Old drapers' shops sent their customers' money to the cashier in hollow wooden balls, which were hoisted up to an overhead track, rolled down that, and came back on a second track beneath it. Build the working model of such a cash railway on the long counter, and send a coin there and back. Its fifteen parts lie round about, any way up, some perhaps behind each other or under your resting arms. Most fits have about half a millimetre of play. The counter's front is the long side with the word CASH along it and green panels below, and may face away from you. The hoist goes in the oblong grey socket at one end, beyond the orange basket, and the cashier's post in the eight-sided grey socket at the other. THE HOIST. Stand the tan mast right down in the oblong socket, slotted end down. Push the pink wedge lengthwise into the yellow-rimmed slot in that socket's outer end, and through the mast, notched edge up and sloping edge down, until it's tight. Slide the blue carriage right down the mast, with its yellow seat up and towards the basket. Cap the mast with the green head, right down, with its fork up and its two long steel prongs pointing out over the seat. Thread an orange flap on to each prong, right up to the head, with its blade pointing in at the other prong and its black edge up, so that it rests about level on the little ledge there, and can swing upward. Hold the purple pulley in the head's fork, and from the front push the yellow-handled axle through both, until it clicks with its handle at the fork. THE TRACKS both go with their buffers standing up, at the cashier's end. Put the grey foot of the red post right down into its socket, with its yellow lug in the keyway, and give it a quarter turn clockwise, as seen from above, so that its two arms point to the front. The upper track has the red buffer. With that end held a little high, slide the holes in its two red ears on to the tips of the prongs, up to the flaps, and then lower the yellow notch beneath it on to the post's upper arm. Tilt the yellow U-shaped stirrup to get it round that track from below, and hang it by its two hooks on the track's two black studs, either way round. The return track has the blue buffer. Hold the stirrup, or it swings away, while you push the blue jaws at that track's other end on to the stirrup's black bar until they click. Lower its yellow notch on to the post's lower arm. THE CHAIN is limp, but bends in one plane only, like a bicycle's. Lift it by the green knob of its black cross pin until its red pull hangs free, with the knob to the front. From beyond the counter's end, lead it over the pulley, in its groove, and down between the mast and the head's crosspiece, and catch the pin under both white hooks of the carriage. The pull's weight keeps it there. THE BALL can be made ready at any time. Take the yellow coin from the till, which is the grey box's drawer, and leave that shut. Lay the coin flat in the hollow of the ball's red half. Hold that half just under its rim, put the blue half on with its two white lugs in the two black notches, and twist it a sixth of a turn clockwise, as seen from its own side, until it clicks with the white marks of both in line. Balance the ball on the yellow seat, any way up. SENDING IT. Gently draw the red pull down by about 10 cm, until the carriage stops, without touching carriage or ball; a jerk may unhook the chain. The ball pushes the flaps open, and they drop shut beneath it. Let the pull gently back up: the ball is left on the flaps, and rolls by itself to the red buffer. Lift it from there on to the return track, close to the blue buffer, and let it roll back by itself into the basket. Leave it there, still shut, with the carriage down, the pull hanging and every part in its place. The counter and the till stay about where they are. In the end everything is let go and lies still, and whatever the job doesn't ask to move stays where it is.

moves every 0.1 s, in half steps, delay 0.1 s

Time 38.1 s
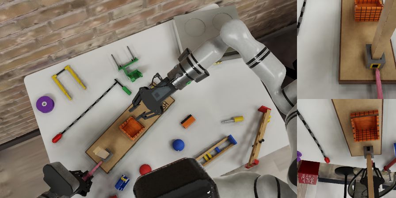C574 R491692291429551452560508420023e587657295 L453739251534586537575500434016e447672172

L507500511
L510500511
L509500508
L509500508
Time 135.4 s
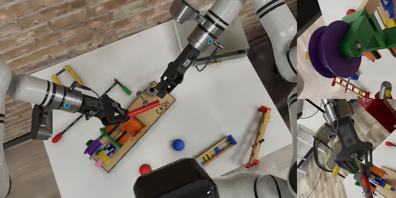C574 R508674302443555439493571570030e580636308 L487685289576564492476539589015e424638243

R484518480 L506494499
R478528472 L506494499
R474532470497502501500 L503496499
R476530471 L503496499
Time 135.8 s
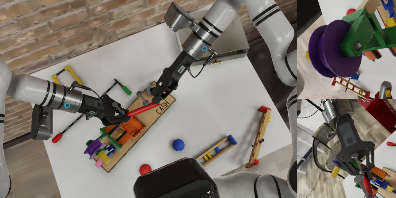C574 R504677298443555439493570571030e581639307 L487685289577564492477539589015e424638243

R478524474 L503496499
R482518479 L503496499
R485516483 L503496499
R492510490500500500470 L503496499
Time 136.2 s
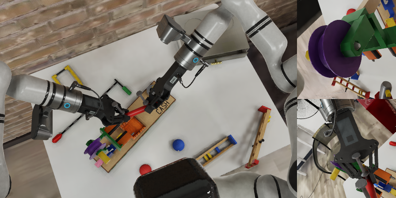C574 R500682294442554439493571570030e581644305 L487685289577564492477539589015e424638243

R499504494500500500470
R501502498500500500481
R500504500500500500485
R500502500500500500485
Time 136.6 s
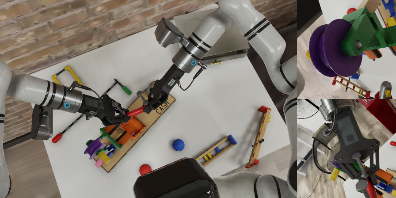C574 R499682293442554439492571570016e581645304 L487685289577563492477539589015e424638243

R500502500500500500485
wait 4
L500500500500500500514
L502500501500500500510
L502500501500500500508
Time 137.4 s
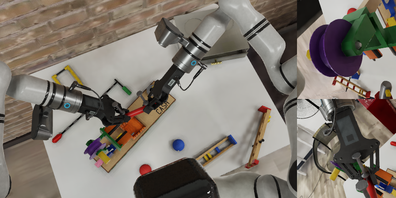C574 R499683293442554439492571570016e581645304 L488685289577563492477539589020e424638243

L497504501
L497504501
L497504501
L483488501
L470474502
L462466504
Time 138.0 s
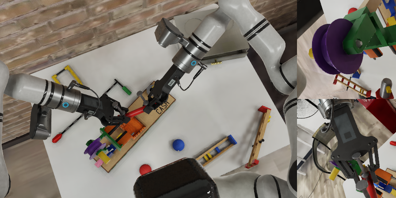C574 R499683293442554439492571570016e581645304 L486683289577563492477540589024e424637244

L462468504
L477480502
L493492500
hold
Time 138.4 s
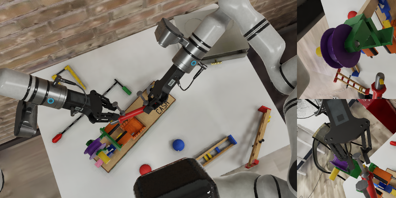C574 R499683293442554439492571570016e581645304 L480678289577563492477539589024e423632245

hold
R501502503508494505490
R500506507516488512490
R502510515533476523490
R503514521543466532490
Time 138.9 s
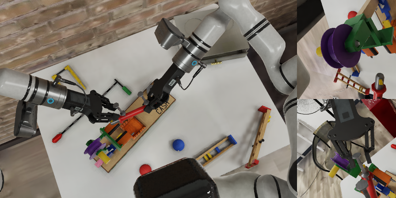C574 R499683294443556440482563576016e580645304 L480678289577563492477539589024e423632245

R505512522549462535490
R507514523550460534490
R507512523550458534490
R507512523548458533490
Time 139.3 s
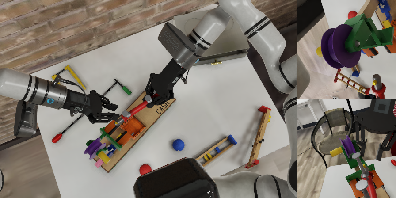C574 R500686299444562445442518580016e580644305 L480678289577563492477539589024e423632245

R507512523548458533490
R507512523549456531490
R507512523550456529490
R505510522548454528490
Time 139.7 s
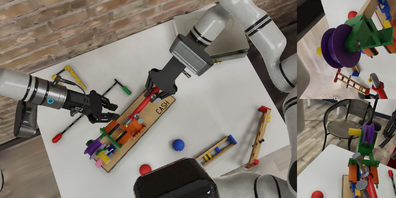C574 R501689303445567450422480559016e580643305 L480678289577563492477539589024e423632245

R506512525548454528490
R506512525547454527490
R507512523547452527490
R505512522548450526490
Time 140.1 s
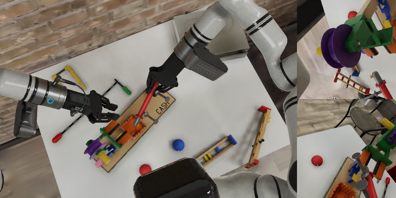C574 R502691307447572455416448516016e580643305 L480678289577563492477539589024e423632245

R504512524546450524490
R504512524546450524490
R505516522545450522490
R505516522547448520490
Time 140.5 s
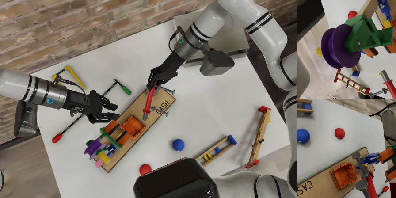C574 R503693312448576461432436465016e579642306 L480678289577563492477539589024e423632245

R505518522545446519490
R503516521545446519490
R503518521543446518490
R503520521544446516490
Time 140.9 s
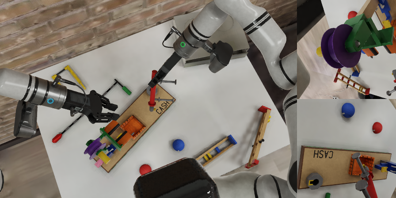C574 R503697316451580467466447422016e579642306 L480678289577563492477539589024e423632245

R502524523544444516490
R502524520543442515490
R502528520542444512490
R497528519542442512490e488512497
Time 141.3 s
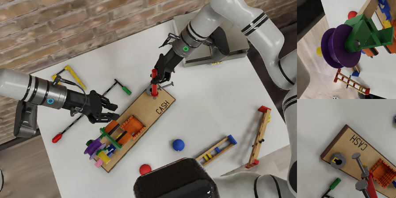C574 R504701321453584473509475404016e578642306 L480678289577563492477539589024e423632245

R495532516534450510490e486514496
R492532509528460508490
R495534504517478503490
R502536501506494499490
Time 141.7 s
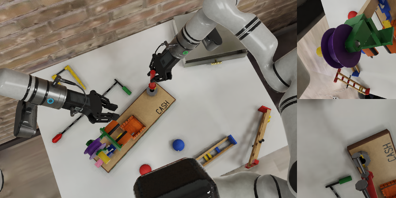C574 R502707324455586478542499409016e577644305 L480678289577563492477539589024e423632245

R503524499
R500510500
R500502500
hold
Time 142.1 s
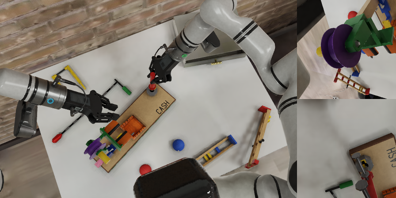C574 R503711324455587479543500410016e576646304 L480678289577563492477539589024e423632245

hold
R501506498
R501512498498498499490
R501514498
R498512499
R498512499
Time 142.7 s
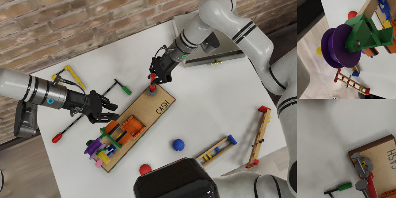C574 R503713324456587478544499410016e576646304 L480678289577563492477539589024e423632245

R500514500
R500514500
R501516498
R501510498
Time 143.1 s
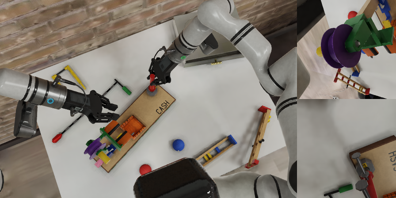C574 R502715324456587478544500410016e575647304 L480678289577563492477539589024e423632245

R501512498
R501514498
R501514498
R501512498
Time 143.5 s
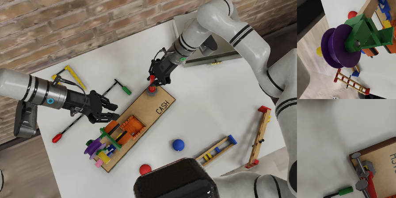C574 R502717324456587478544500410016e575648304 L480678289577563492477539589024e423632245

R501512498
R501512498
R503512499
R501508498
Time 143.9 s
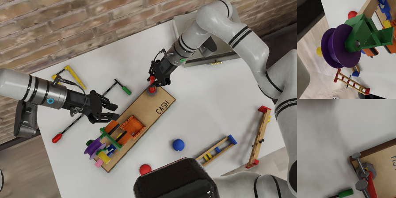C574 R502719324456587478544500410016e575649303 L480678289577563492477539589024e423632245

R501504498
R501504498
R501504498
R501504498
R501504498
R501504498
R501504498
R500504500500516500490
R500502500500534500490
R502502501500538500490
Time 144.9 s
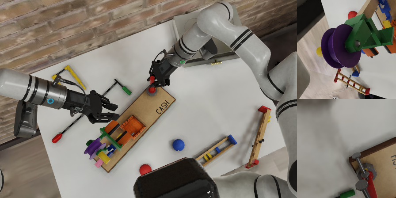C574 R502719324454587482536499407016e577650302 L480678289577563492477539589024e423632245

R503502502500538500490
R502504501501538498490
R503504499501536498490
R503504499500536500490
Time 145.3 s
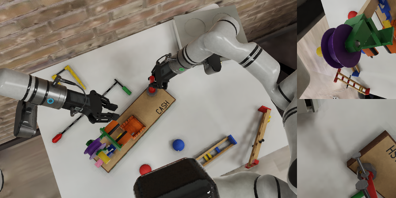C574 R502719324451587496507499400016e584656297 L480678289577563492477539589024e423632245

R504504500500538500490
R503504499501538498490
R503504499501536498490
R503504499501536498490
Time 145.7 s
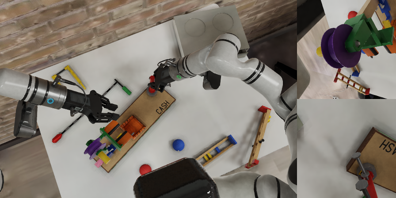C574 R502719325452587510478499402016e587660292 L480678289577563492477539589024e423632245

R503504499501536498490
R503504499501536498490
R503504499501538498490
R503502499501538498490
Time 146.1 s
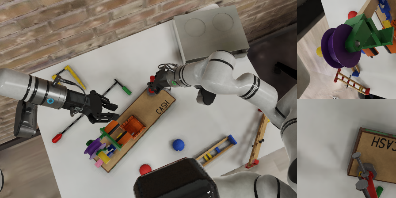C574 R502719325457587523452499412016e584665288 L480678289577563492477539589024e423632245

R503502499501536498490
R503504499501536498490
R503504499501538498490
R503502499501538498490
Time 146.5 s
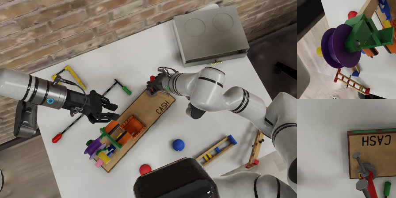C574 R503719325465587534429499429016e578669284 L480678289577563492477539589024e423632245

R503502499501536498490e470492514
R503502499499536497490e471484524
R503502499499536497490
R501502498501520498490
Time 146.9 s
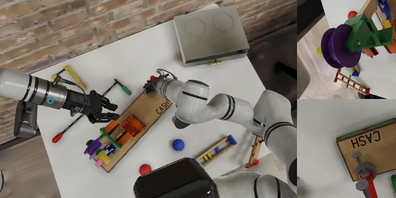C574 R503719326477587544410499456016e571669285 L480678289577563492477539589024e423632245

Re493494507
Re501492510
hold
hold
